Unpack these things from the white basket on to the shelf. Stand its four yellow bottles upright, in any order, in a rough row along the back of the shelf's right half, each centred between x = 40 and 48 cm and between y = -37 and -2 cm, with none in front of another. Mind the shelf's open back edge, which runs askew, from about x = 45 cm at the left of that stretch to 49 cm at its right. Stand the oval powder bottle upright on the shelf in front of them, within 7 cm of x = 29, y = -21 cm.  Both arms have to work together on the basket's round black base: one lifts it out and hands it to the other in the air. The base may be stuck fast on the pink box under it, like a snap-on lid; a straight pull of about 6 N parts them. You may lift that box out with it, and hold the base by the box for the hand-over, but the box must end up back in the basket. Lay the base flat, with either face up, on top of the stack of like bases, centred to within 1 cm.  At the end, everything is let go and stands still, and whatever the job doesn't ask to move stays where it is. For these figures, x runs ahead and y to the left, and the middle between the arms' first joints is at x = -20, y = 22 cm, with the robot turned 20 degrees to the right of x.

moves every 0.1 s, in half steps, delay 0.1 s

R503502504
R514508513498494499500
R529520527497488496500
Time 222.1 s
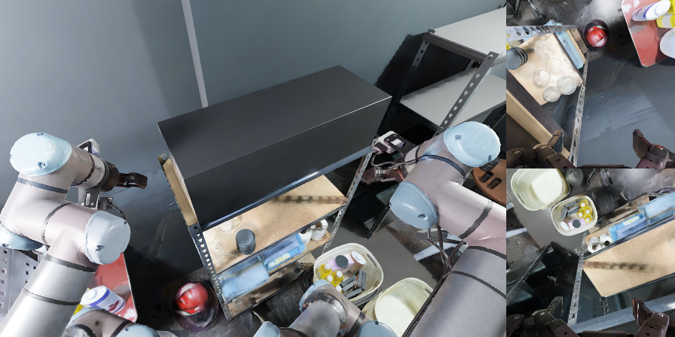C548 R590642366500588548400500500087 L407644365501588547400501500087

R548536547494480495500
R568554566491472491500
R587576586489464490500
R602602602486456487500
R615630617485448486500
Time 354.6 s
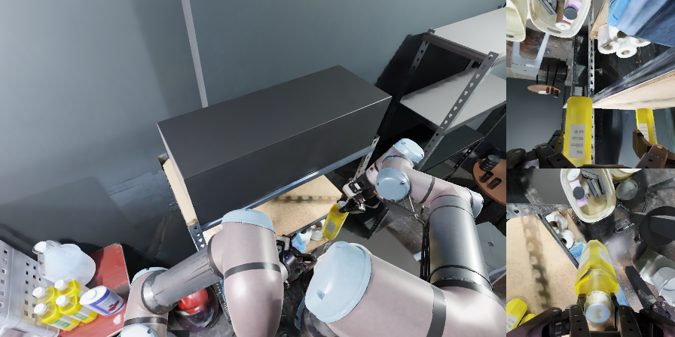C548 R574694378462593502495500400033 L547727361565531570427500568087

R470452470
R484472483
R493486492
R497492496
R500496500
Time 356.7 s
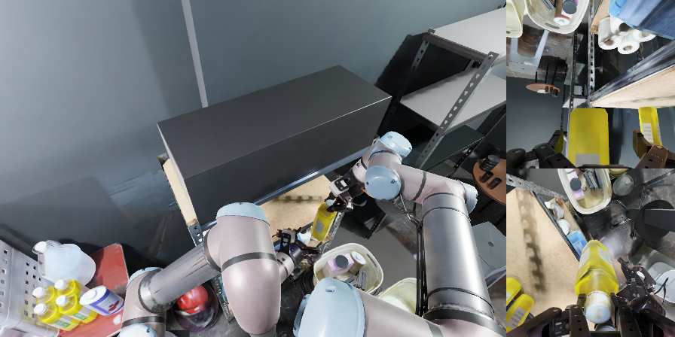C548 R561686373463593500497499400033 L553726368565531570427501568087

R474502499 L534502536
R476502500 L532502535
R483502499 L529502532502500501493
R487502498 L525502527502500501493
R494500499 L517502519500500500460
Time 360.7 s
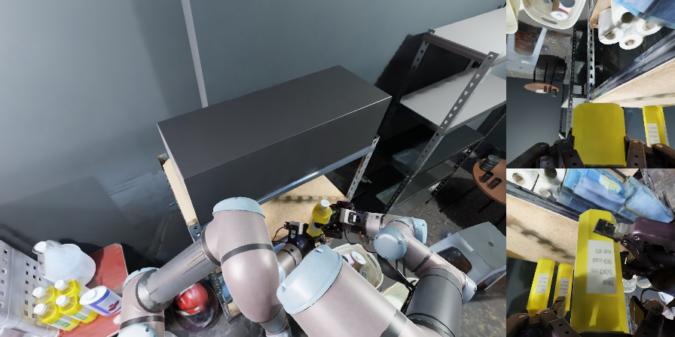C548 R555703375426547548446501416082 L560727375564531570426500568055

R501512503504508506500
R501512503504508506500
R501510503504508506500
R502510501504508506500
R502510501502506505500
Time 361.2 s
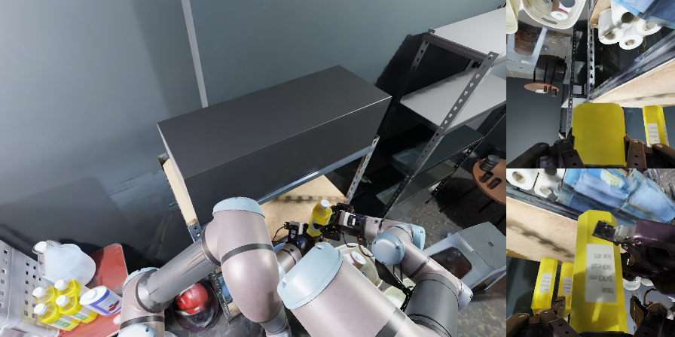C548 R555704375426543552443501418082 L560727375564531570426500568055

R504508502502506505500
R504508502502506505500
R504508502502506505500
R501508503502506505500
R501508503503506504500
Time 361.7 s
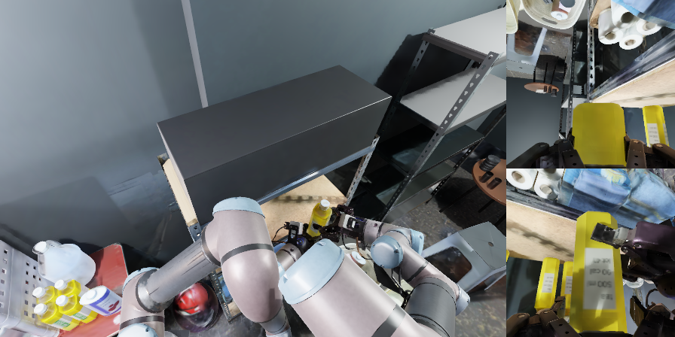C548 R555706375427541554440500420082 L560727375564531570426500568055

R501508503503506504500
R502508501503506504500
R502508501503504504500
R502506501
R502504501
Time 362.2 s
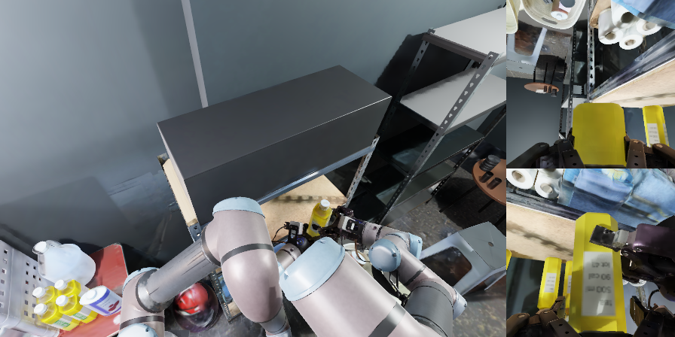C548 R555707375427538557438500421082 L560727375564531570426500568055

R502502501501502503460
R501502503500502500460
R502500501500500500460
R502500501
R502500501500500500460
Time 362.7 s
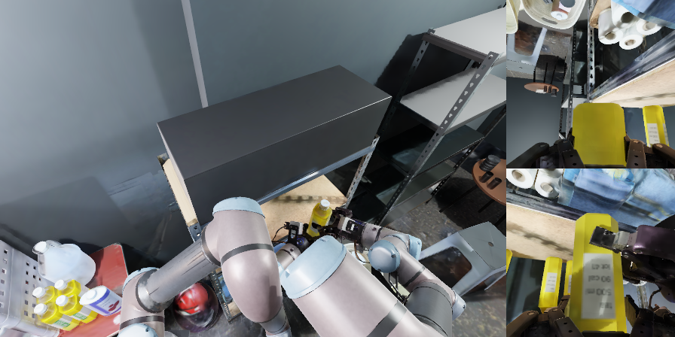C548 R555707376428537558438500422064 L560727376564531570426500568055

R500500500500500500460
R500500500500500500460
R500500500500500500460
R500500500500500500460
hold
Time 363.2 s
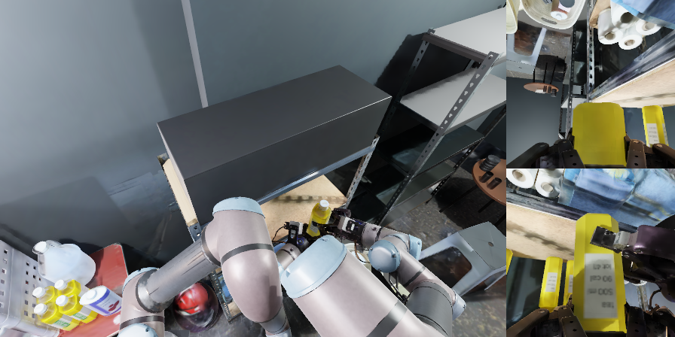C548 R555707376428537558438500422054 L560727376564531570426500568055

L501500498500500500533
L503500499500500500533
L503500499500500500533
L502500501500500500533
L493500492500500500530
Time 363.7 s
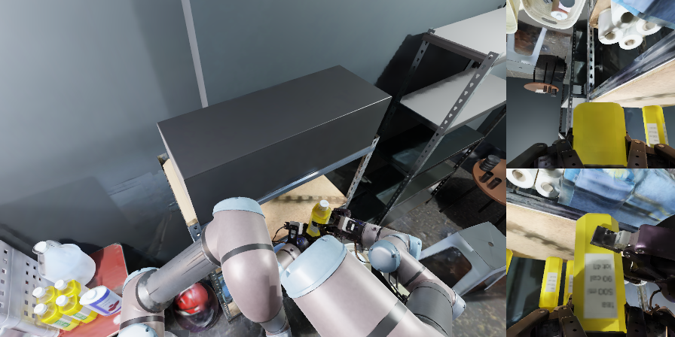C548 R555707376428537558438500422054 L560727375564531570426500568066

L481502484500500500513
L474502476
L468502469
L465500468
L464500465
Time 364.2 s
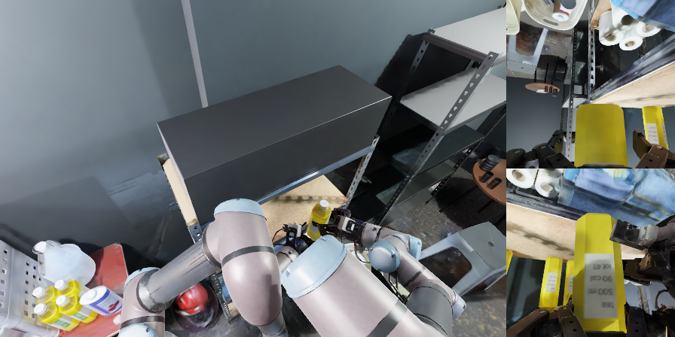C548 R555707376428537558438500422054 L558727373565531570427500568087

L464500465
L468500469
R500502513500502500490 L471500473
R500502524500504500490 L474500476
R498502537500506500490 L475500477
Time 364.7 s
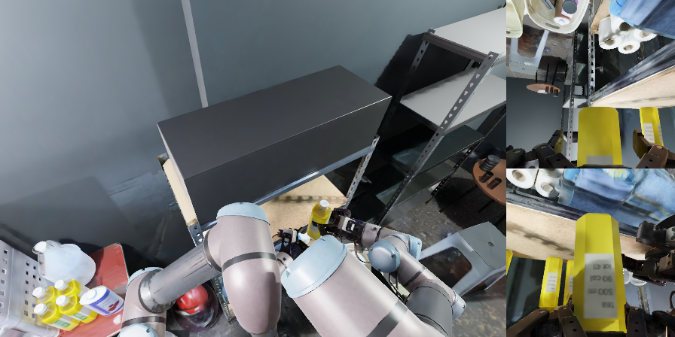C548 R555707376428537558437500422054 L553727368565531570427500568087

R495504542501508503490 L475500477
R494504546501508503490 L475500477
R493504548501508503490 L474500476
R493504548501508503490 L474500476
R493502548502508501490 L475500479
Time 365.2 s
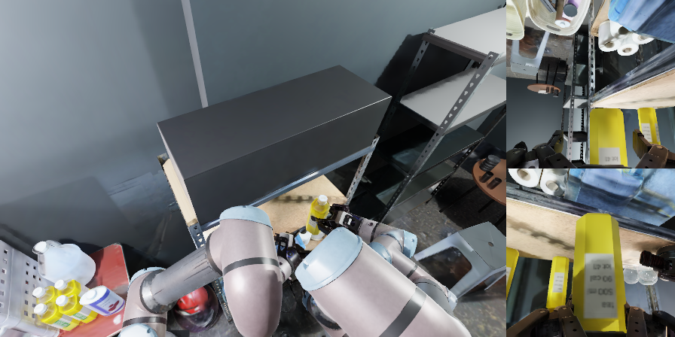C548 R555708382430537561435500424054 L550727364565531570427500568087

R493502548502508501490 L481500484
R493502548502508501490 L485500490
R493502548501508503490 L491500496
R493502548501508503490 L495500497
R493502548501508503490 L496500500
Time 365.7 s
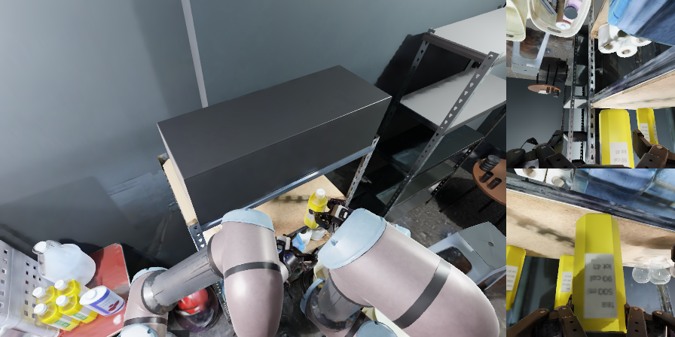C548 R554708390432536564431500427054 L548727362565531570427500568087

R493502548502510501490
R494502550502510501490
R495502548502508501490
R495502548502508501490
R495502548502508501490
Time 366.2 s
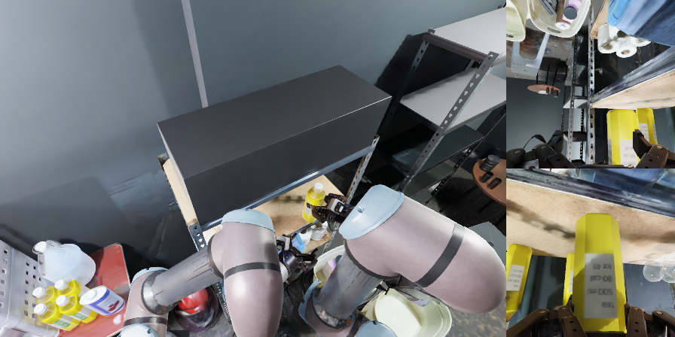C548 R554709397435536567428500431054 L547727361565531570427500568087

R495502548502510501490
R495504548502510501490
R494504550500510500490
R494504550500510500490
R494502550500510500490
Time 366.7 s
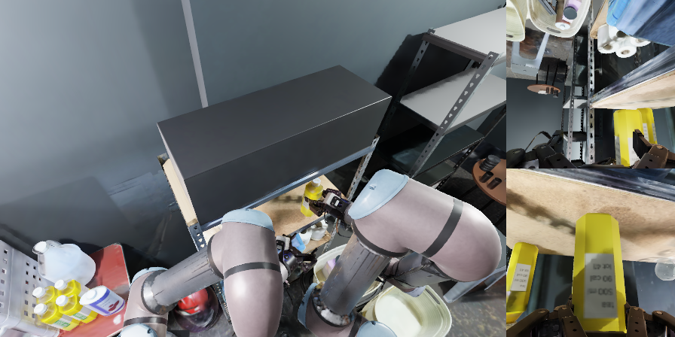C548 R553709404438535571425500434054 L547727362565531570427500568087

R495502548502508501490
R495502548502508501490
R495502548502508501490
R495502548500510500490
R495502548500510500490
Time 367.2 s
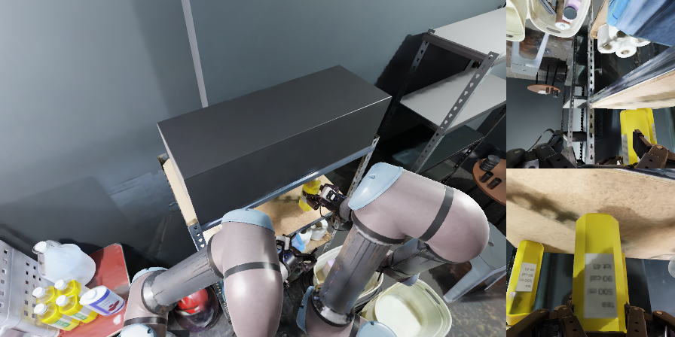C548 R552709412442535573422500438054 L547727362565531570427500568087

R494502550500510500490
R494502550500510500490
R494502550502510501490
R495502548502510501490
R495502548502510501490
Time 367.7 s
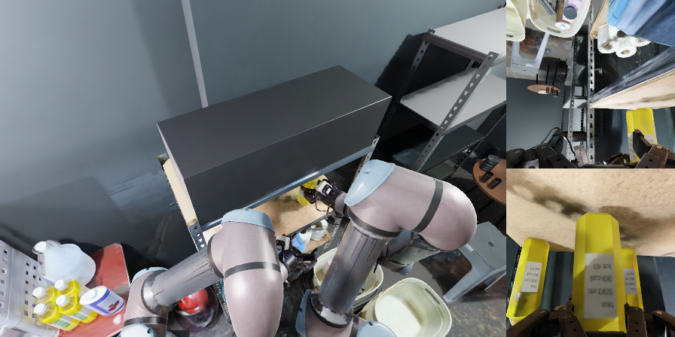C548 R552710419445535576419500442054 L547727362565531570427500568087

R495502548500510500490
R495502548500510500490
R494502550500510500490
R494502550500510500490
R496502551500510500490
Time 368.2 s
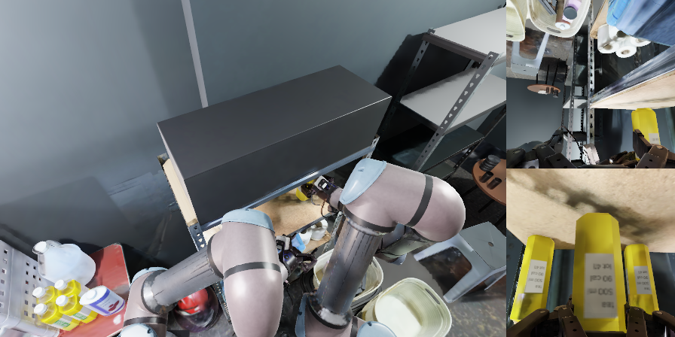C548 R551710426449534579416500446054 L547727362565531570427500568087

R496502551500510500490
R495502548500510500490
R495502548500510500490
R495502548500510500490
R495502548501510498490
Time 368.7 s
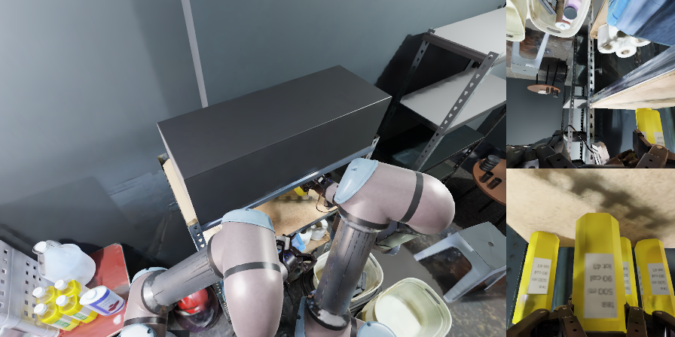C548 R550711434454535582413499451054 L547727362565531570427500568087

R492502549501510498490
R492502549501510498490
R492502549502510501490
R492502549502510501490
R493502548502510501490
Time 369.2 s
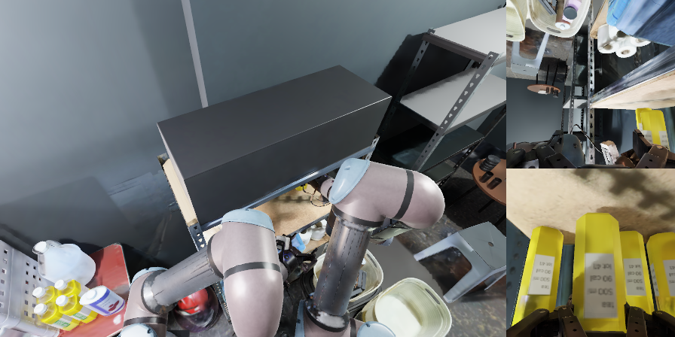C548 R549711441458535584410500455054 L547727362565531570427500568087

R491502547500508500490
R489504546
R488504543
R487506540
R486506538
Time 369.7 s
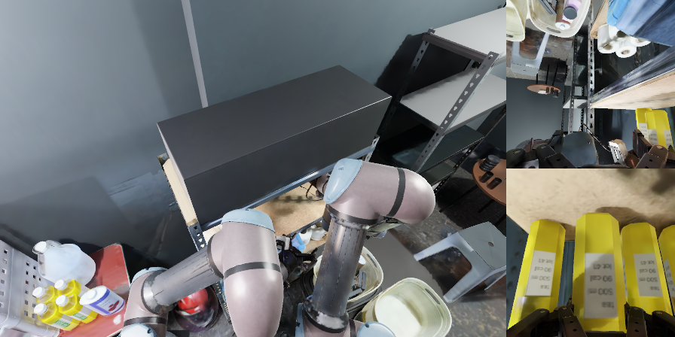C548 R548711448461534585409500459054 L547727362565531570427500568087

R486504533
R488504530
R489504528
R491504524500502500490
R491504523
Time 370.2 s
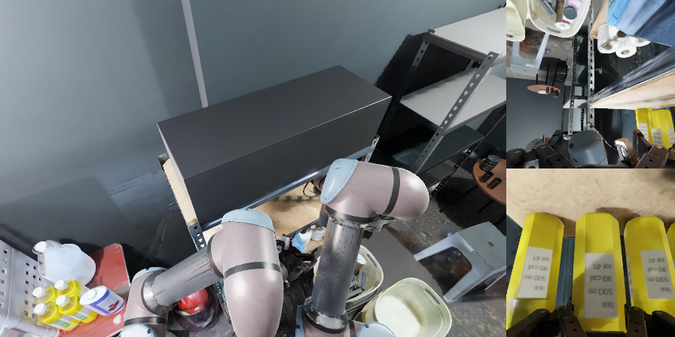C548 R546712453461535586409500459054 L547727362565531570427500568087

R492504521
R493502519
R494502517
R493502514
R494502513
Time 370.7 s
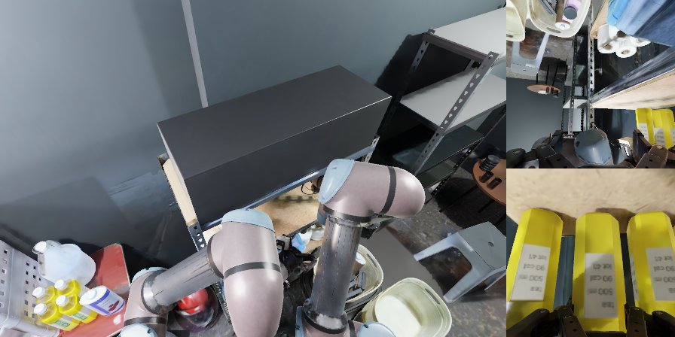C548 R545713456462535586408500460054 L547727362565531570427500568087

R495504511
R496504509
R497506507
R497506505
R497506505
